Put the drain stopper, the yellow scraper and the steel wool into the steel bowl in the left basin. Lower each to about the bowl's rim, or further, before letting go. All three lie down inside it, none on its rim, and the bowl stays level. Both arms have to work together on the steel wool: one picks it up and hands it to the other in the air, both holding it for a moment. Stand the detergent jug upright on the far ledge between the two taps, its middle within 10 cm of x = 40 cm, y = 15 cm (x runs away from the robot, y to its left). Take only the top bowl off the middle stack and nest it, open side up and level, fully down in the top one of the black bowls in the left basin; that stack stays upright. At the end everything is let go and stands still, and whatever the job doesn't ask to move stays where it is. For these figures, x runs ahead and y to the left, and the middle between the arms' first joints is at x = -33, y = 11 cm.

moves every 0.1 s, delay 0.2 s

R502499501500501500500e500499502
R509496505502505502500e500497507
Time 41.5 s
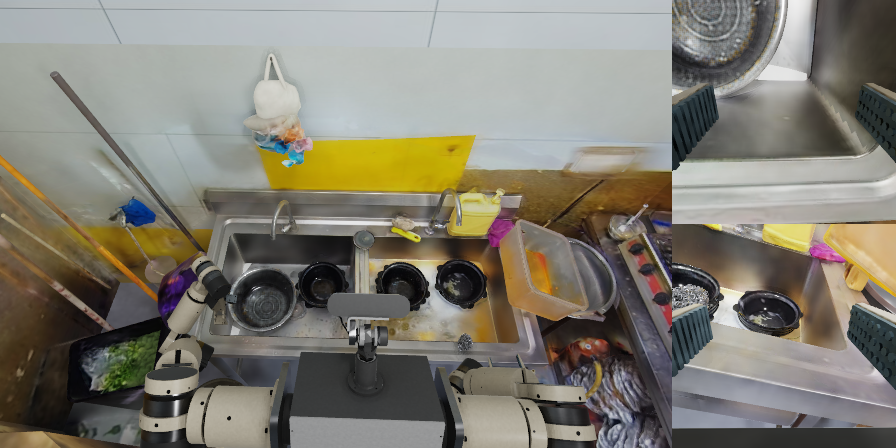C556 R633803330503531595597476504076e588789300 L409818369499600494500494400076e385779331

R517493509504509504500e500494514
R523490512506513505500e501491520
R530486513508517507500e501486527
R536483513510520511500e502482531
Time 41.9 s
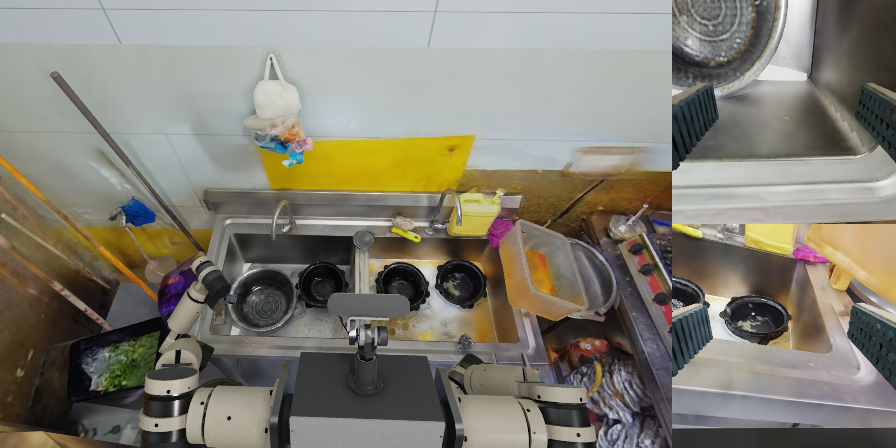C556 R638801333512527595598480493076e588787304 L409818369499600494500494400076e385779331

R538482511512523513500e501477534
R540480507514525515500e501470538
R540481503517526519500e502466538
R538485499519527521500e502459538
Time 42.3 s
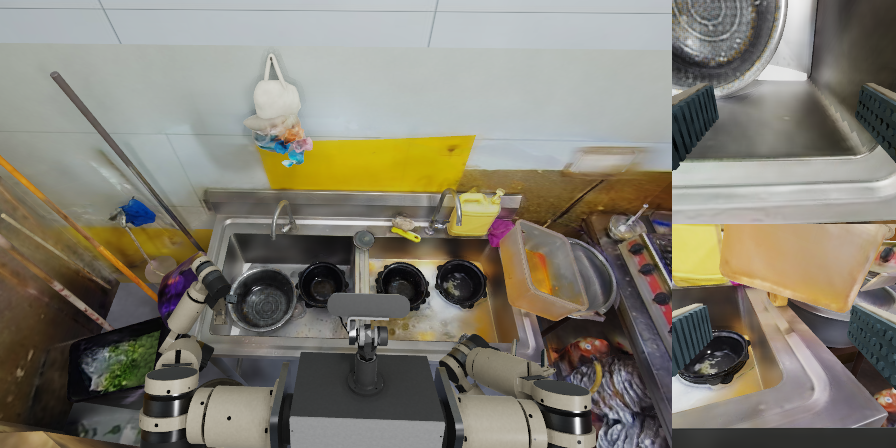C556 R657793337544515589589505455076e589776320 L409818369499600494500494400076e385779331

R533489495521528524500e502452537
R526494491522528527500e503447533
R517501490524527528500e503444528
R508507491525526530500e504440523
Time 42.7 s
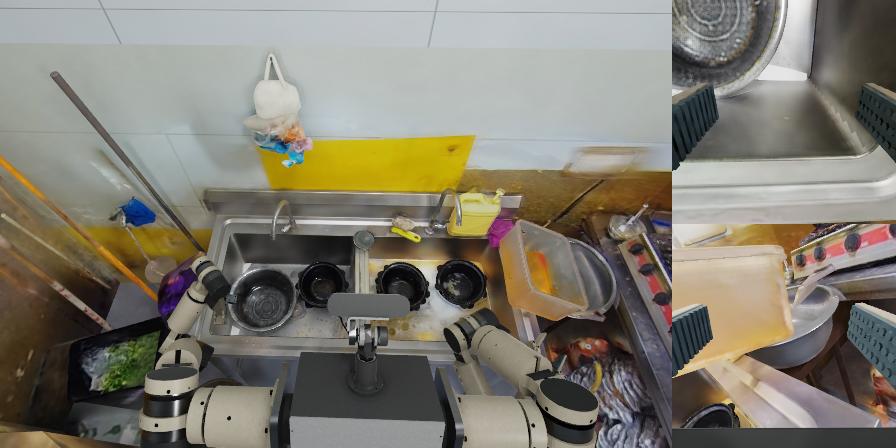C556 R670788335571511570559545433076e590759333 L409818369499600494500494400076e385779331

R497512494526524532500e504438517
R485515499526523532500e504436510
R474518504525521533500e504435504
R464518510525519533500e504437497
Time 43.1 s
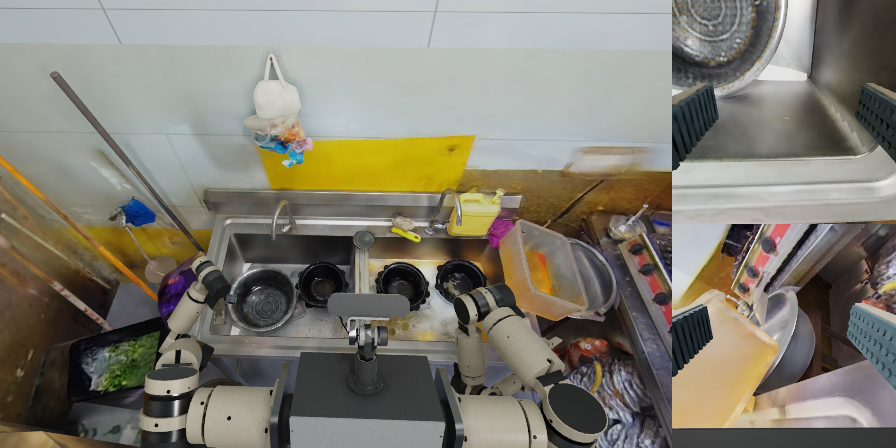C556 R672793331586526545503585447076e592733342 L409818369499600494500494400076e385779331

R456514515523516532500e505441492
R450511519522514532500e505442487
R446506522519513530500e505447482
R445501523517510527500e505452480
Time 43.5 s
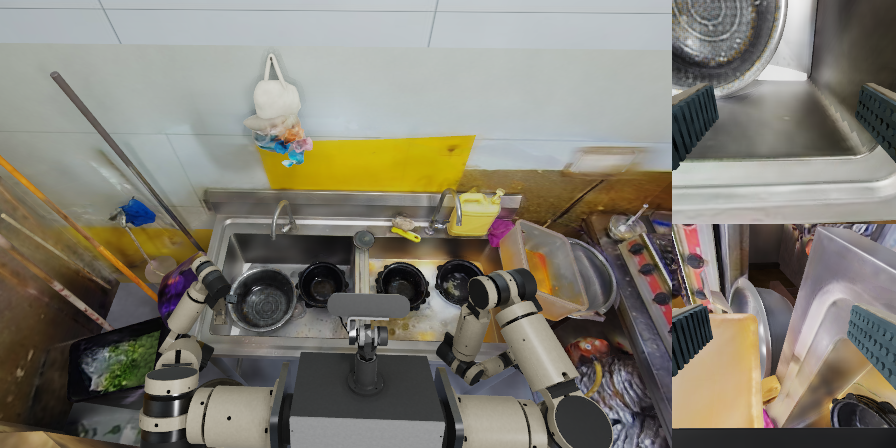C556 R652802337575555537443582493076e594703339 L409818369499600494500494400076e385779331

R447496522515508525500e504459479
R449493519512506523500e505463478
R456490517510504519500e503471480
R465491513508503515500e503479484
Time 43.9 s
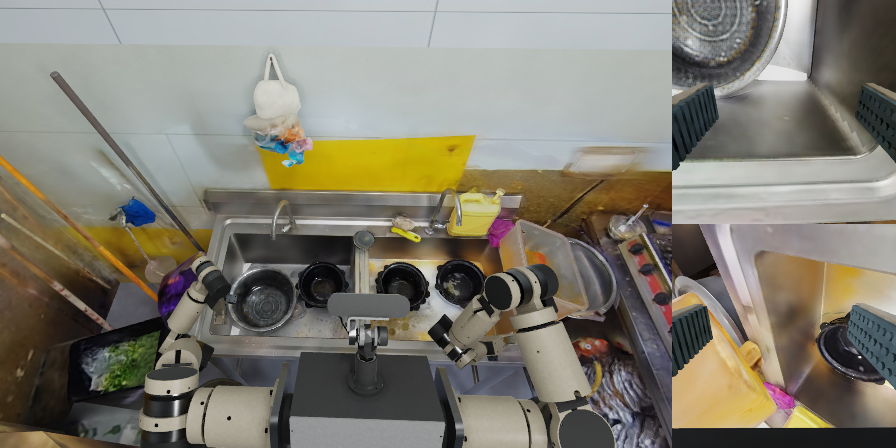C556 R628801347555572543417553518076e596685331 L409818369499600494500494400076e385779331

R475492509506502510500e502486489
R486496505503501505500e501492493
R495499502e501497497
hold
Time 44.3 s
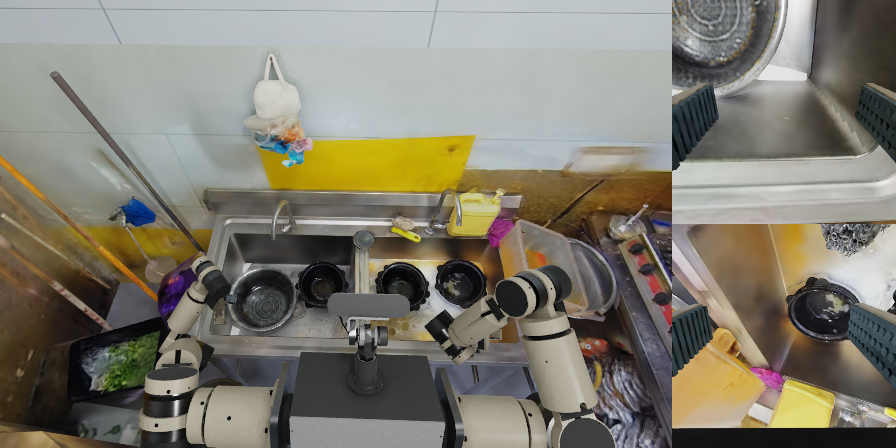C556 R617798351545575548411537525076e596678326 L409818369499600494500494400076e385779331

hold
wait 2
R500502497498501503500e508496501
R501509490493503509500e525490503
R499513483489505516500e542486503
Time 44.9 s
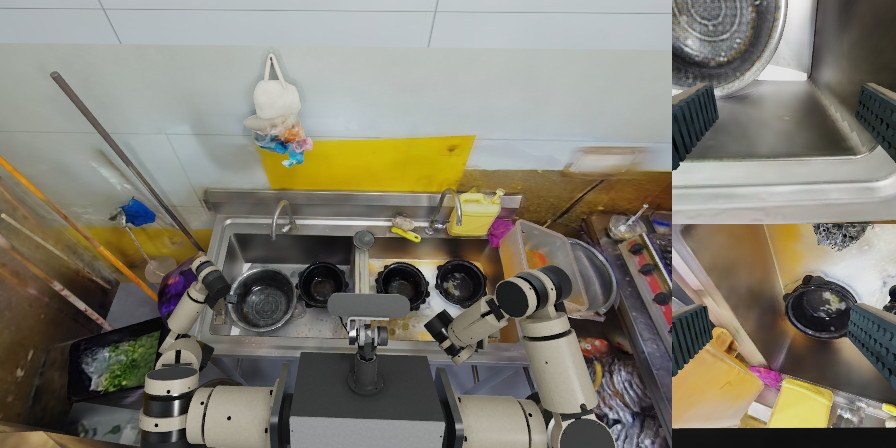C556 R617799351543577547410535525076e600676325 L409818369499600494500494400076e385779331

R493513478488506521500e554483500
R485508478489505523500e555486496
R481502481491503521500e549488492
R486499489495502513500e531494494
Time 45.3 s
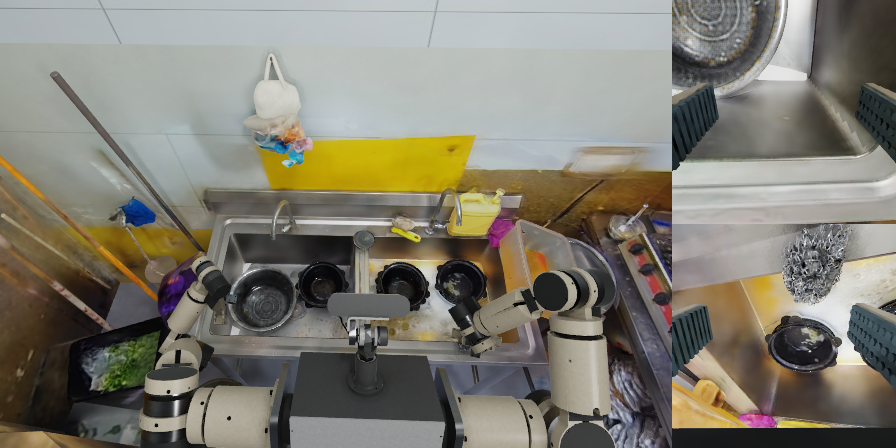C556 R612804342519594530404510528076e616671325 L409818369499600494500494400076e385779331

R496499497499501504500e511499498
hold
hold
hold
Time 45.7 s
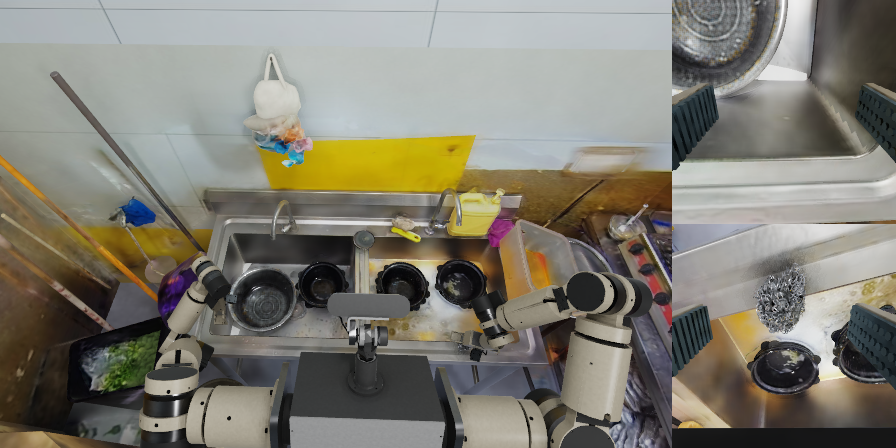C556 R609804339508596526404500529076e627669323 L409818369499600494500494400076e385779331

hold
R500505502
R500511504
R501513504
R501508502
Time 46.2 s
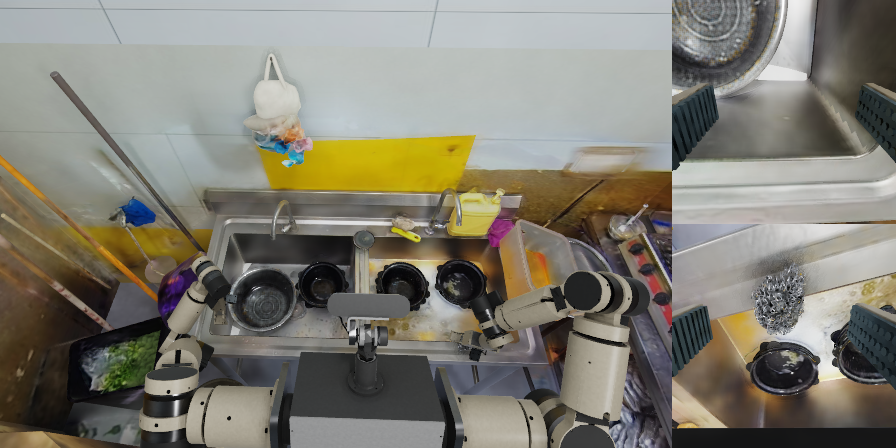C556 R608806340508596526404500529076e626670324 L409818369499600494500494400076e385779331

R501508502
R501512504
R502513503e487509508
R502513502e489510508
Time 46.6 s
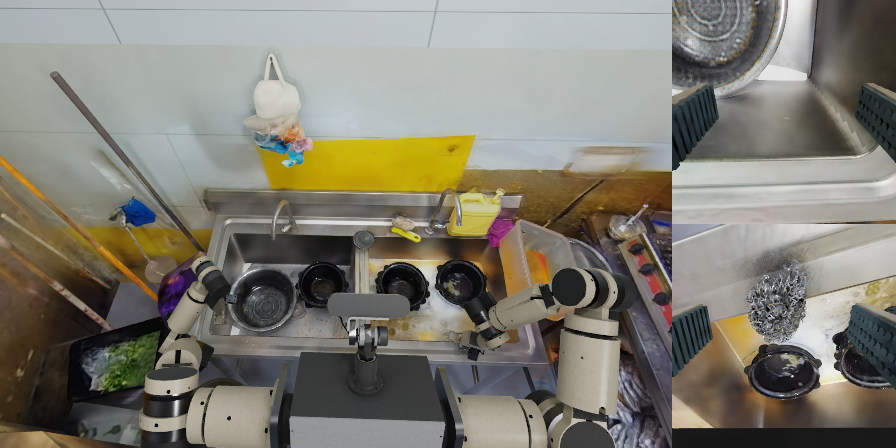C556 R609811341508596526404500529076e622674328 L409818369499600494500494400076e385779331

R502513503
R501511503
R500506501500500500460
R500501500500500500460
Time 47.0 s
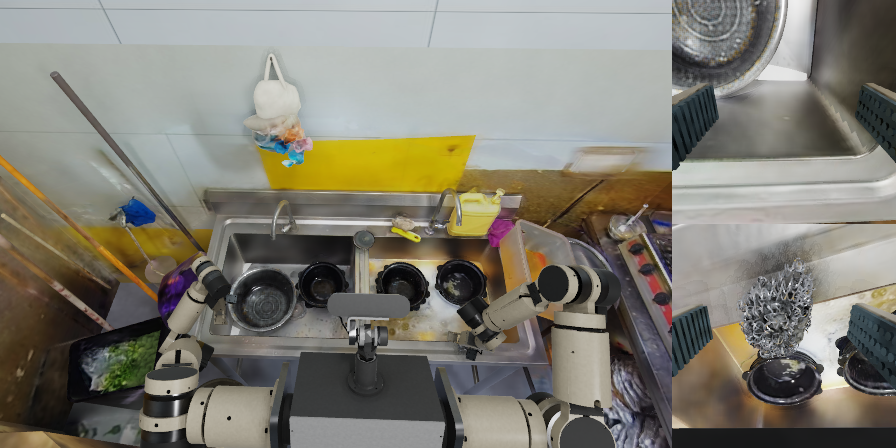C556 R609816343508596526404500529076e619678332 L409818369499600494500494400076e385779331

R500500500500500500460
R500500500500500500460
R500500500500500500467
R500500500500500500469
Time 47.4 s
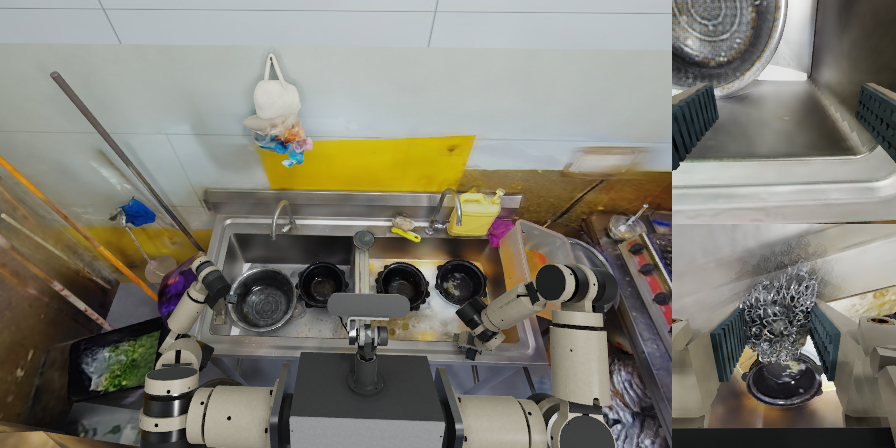C556 R609816343508596526404500529032e619679333 L409818369499600494500494400076e385779331

R500500500500500500469
R500500500500500500469
R500494500
R500488500
R501486501
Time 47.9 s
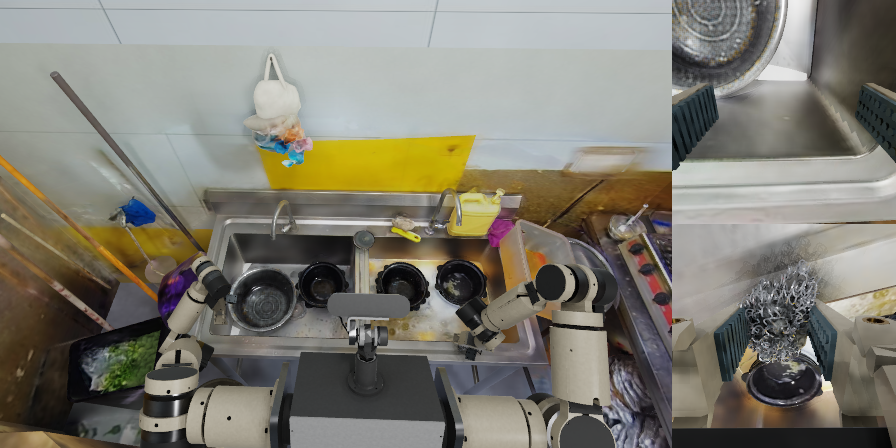C556 R609815343508596526404500529032e620677331 L409818369499600494500494400076e385779331

R501486501
R500491501e498489489
R500492501e498490489
R501488501
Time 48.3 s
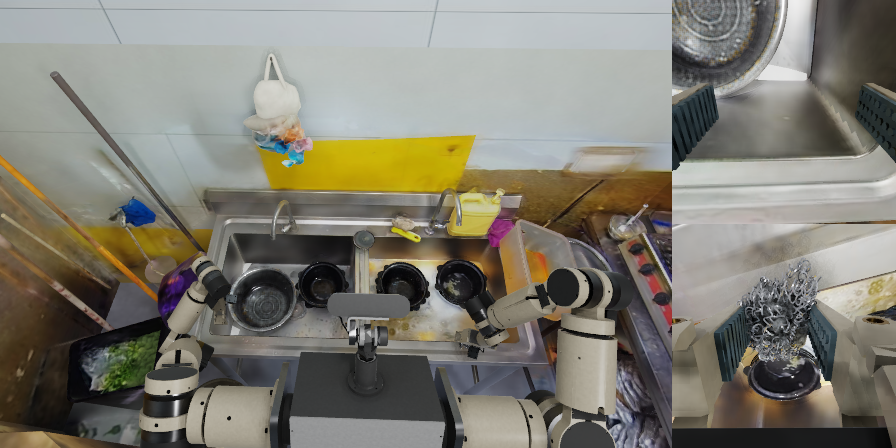C556 R609810343508596526404500529032e621672326 L409818369499600494500494400076e385779331

R500486501
R499486500
R500491500
R500497501
